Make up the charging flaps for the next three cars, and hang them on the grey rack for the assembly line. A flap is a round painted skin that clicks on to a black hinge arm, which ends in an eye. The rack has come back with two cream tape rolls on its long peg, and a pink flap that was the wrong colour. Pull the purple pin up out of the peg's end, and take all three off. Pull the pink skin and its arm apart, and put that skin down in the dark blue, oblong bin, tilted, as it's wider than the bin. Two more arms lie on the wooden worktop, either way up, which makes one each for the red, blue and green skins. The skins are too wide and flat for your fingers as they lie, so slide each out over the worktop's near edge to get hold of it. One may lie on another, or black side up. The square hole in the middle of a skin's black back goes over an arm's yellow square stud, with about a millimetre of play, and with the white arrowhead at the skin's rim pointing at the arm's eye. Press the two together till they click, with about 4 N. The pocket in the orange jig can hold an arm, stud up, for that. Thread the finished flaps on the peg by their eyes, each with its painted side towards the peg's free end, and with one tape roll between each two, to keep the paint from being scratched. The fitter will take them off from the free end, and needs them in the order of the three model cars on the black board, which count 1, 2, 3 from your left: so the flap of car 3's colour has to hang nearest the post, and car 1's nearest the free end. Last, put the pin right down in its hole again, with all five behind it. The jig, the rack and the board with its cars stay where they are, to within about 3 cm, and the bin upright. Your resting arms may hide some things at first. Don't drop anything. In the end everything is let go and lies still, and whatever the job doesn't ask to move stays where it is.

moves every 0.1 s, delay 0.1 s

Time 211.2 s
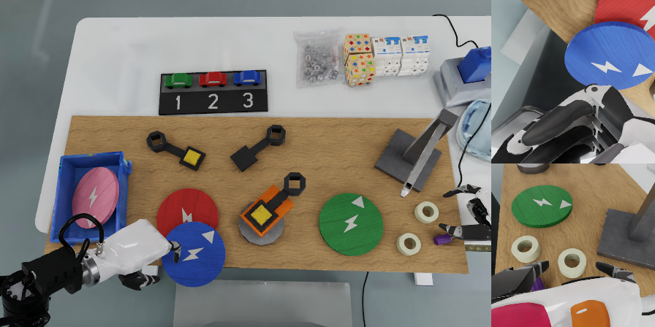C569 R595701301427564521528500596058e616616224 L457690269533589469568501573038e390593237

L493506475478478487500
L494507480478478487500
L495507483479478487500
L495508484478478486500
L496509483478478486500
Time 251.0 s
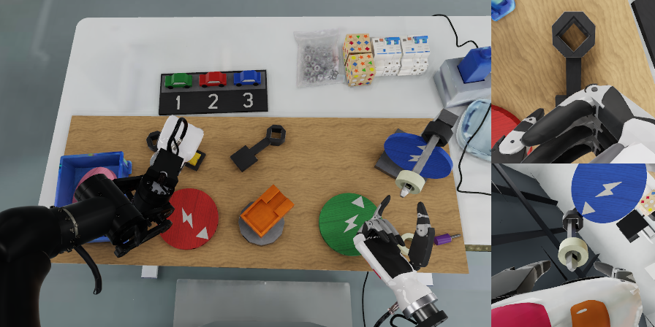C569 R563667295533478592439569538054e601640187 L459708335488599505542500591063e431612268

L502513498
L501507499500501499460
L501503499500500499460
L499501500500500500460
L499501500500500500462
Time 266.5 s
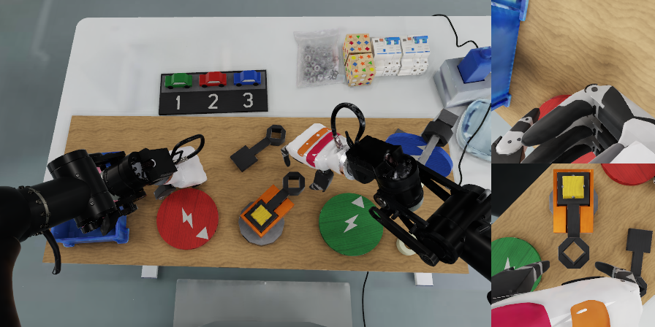C569 R520686314482597481430500571056e589623252 L455708312463591480579542545073e426600270

L482500486499490500500
L482501484499489500500
L483501483500489500500
L484501482500489500500
L486500481500489500500
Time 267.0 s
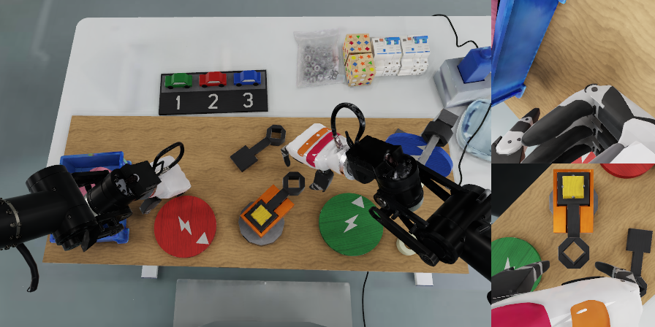C569 R520686314482597481430500571056e589623252 L448708305467591474570542558073e419598267

L487500480499489500500
L489501479499489500500
L489501479500489500500e483503488
L491501478500490500500e483504487
L490502475499489500500
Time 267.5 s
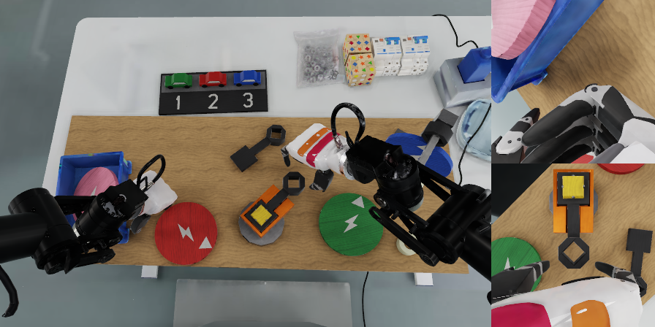C569 R520686314482597481430500571056e589623252 L443707296473591469558542570073e412598263

L493502475499489500500
L495501477499490500500
L497501486499494500500
L499500495
hold
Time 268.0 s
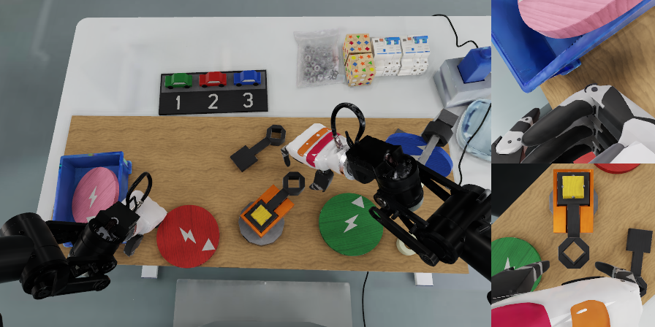C569 R520686314482597481430500571056e589623252 L440708287477590464547543577073e407599259

hold
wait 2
L501489504500501499500
L502477507
L523478517501507500500
L544484524501512500500
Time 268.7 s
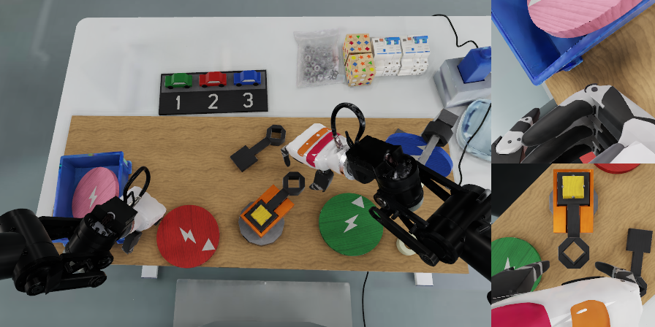C569 R520686314482596481430500571056e589623252 L441703288477590464548543576073e408596260

L558488526501515499500
L557489526501515500500
L545502520500512500500
L533514514500509500500e526519510
L515513505500504501500e513515504
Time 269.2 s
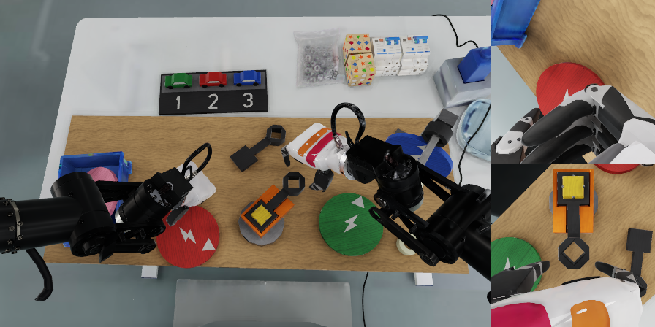C569 R520686314482596481430500571056e589623252 L465699300471591471564542565073e421597269

L505507497
L500502498
hold
hold
L499510499
L499519498
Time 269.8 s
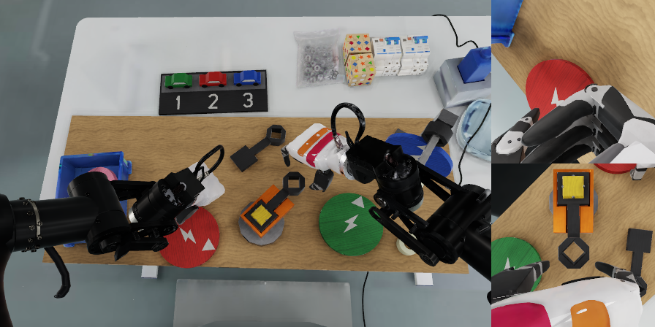C569 R520686314482596481430500571056e589623252 L467702301469591471565542563073e424600269

L500518497
L501513497
L498507497
L494503495
L490500494
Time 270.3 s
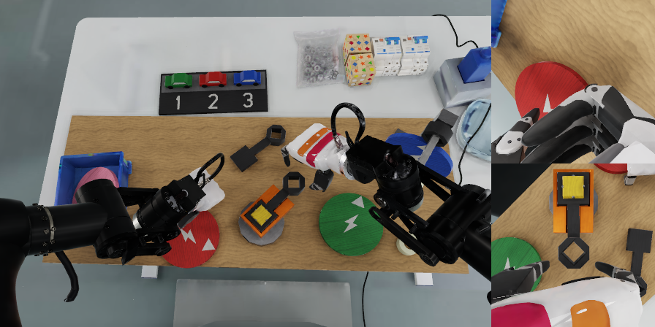C569 R520686314482596481430500571056e589623252 L466708299469591471565542563073e425604269

L487500493
L485500493
L484500493
L483500493
L483500492
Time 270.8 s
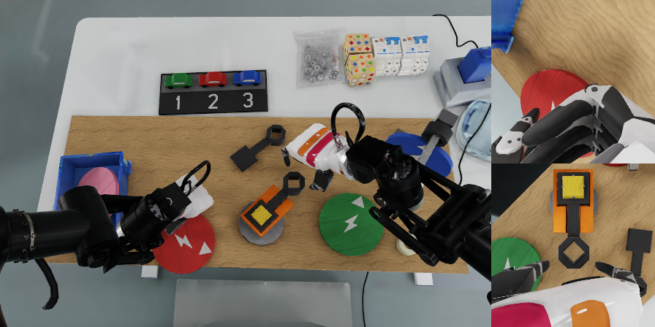C569 R520686314482596481430500571056e589623252 L460708296469591471565542563073e420603267

L484501491
L484500491
L485500490
L485500490e485500490
L490500494e489501492
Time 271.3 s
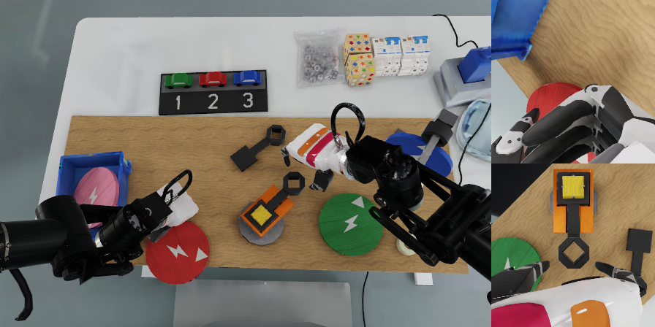C569 R520686314482596481430500571056e589623252 L453708292469591471565542563073e415601264

L493502496
L499501498
hold
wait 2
L500488505
L500475510
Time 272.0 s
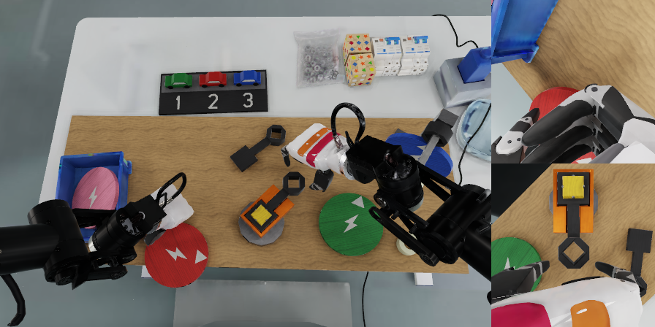C569 R520686314482596481430500571056e589623252 L451708291469590470565543563073e412601263

L499472505496491496500
L496476495491481492500
L491484488487474491495
L490488485486471490495
L489491483485470490493
